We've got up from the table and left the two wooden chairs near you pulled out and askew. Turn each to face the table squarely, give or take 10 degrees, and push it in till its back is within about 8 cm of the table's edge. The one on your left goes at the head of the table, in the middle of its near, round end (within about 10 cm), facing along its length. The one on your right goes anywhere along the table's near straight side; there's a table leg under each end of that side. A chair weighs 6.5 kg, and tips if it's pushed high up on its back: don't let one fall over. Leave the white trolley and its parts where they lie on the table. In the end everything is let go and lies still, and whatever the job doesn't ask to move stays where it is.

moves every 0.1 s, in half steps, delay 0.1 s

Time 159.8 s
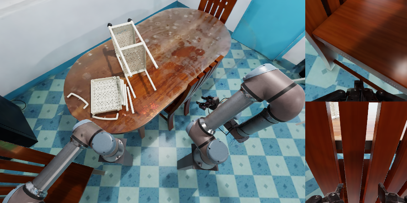C563 R602766392442550564574500567064 L288843172492588546598500518000

L501546514
L502546518
L502546520
L502546520
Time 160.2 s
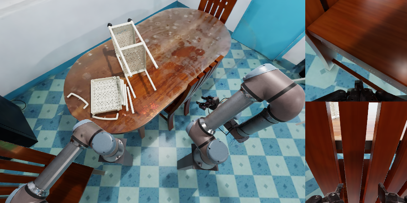C563 R602766392442550564574500567064 L288848173492588546598500518000

L508542525
L511538529
L513532529
L523526532
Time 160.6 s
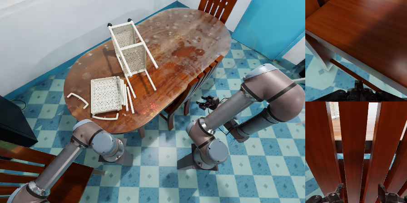C563 R602766392442550564574500567064 L289854176492588546598500518000

L529518531
L524510522
L527502517
L531500513
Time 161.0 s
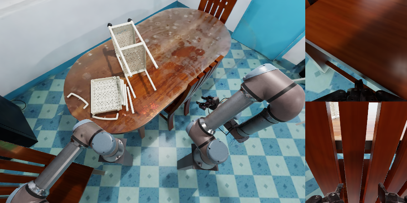C563 R602766392442550564574500567064 L291857180492588547598499518000

L533500511
L539502516
L543504518502502500500
L543502518
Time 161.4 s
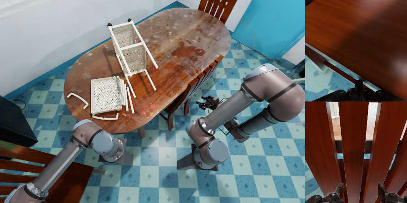C563 R602766392442550564574500567064 L295857181491588546598500518000

L543500518
L543500518504502500500
L542500520
L542500520
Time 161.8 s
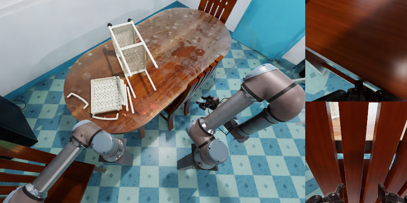C563 R602766392442550564574500567064 L300857183492588547599500517000

L542500520
L542500520504500500500
L542498520
L542498520
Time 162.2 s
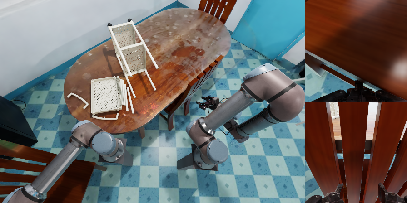C563 R602766392442550564574500567064 L305857186492587548599500517000

L542498522
L542500522504502500500
L542500524
L540500524
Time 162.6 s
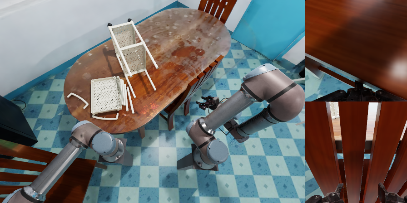C563 R602766392442550564574500567064 L309857188491587549599501517000

L540500524
L540500524
L540498524504500500500
L540498524
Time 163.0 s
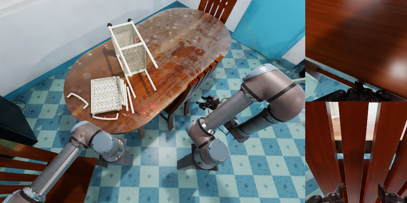C563 R602766392442550564574500567064 L314857191492587549599501516000

L540498524
L538498524
L538496524504502500500
L536498523
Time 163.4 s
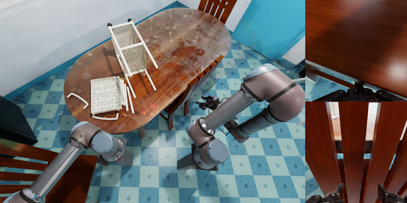C563 R602766392442550564574500567064 L319858193492586551599500516000

L536498525
L536500527
L536500527
L535500529
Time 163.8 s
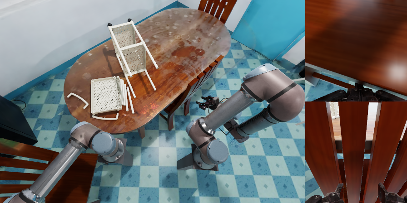C563 R602766392442550564574500567064 L323858196492585551599500515000

L535500529504500500500
L535500529
L533502529
L533502529
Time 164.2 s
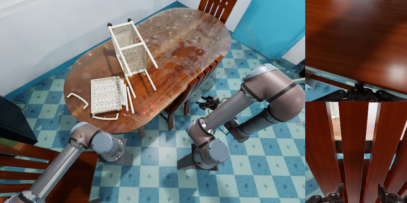C563 R602766392442550564574500567064 L327858199492585552599500515000

L533502531502502500500
L533502531
L533502533
L533500533504502500500
